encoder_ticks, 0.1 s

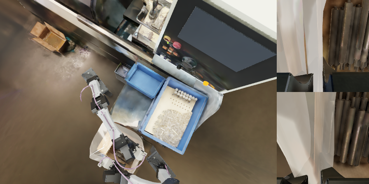R joints 136 85 58 -39 9 24, -215 -174 87, -18 38 -91, 94 35 -4, 4. L joints -99 137 127 -56 -12 -27, -65 -131 79, 15 -42 -89, -94 -35 1, 3. Camera 96 -7 1299, 9 11 -99, 78 -62 0
3592,3019,2709,1602,2146,2319,4,918,3607,3492,1411,1907,1741,3

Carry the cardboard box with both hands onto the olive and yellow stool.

3609,3038,2668,1654,2183,2322,0,919,3614,3443,1443,1900,1739,0
